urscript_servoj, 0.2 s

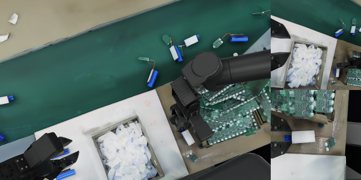R joints -73 -39 108 -103 18 -27 69, 235 -98 32, -30 -3 -95, -10 100 0, 20. L joints 32 62 38 -154 13 60 -78, 271 253 262, 13 -49 -86, -96 -26 0, 33. Camera 192 94 1030, 22 -8 -97, -33 -94 0
servoj([-1.2666, -0.6812, 1.8876, -1.7952, 0.3188, -0.4740, 1.2090]) # right
rq_move(209) # right
servoj([0.5560, 1.0798, 0.6716, -2.6948, 0.2308, 1.0520, -1.3585]) # left
rq_move(178) # left

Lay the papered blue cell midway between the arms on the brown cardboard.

servoj([-1.2622, -0.6743, 1.8899, -1.7819, 0.3291, -0.4808, 1.2000]) # right
rq_move(237) # right
rq_move(176) # left
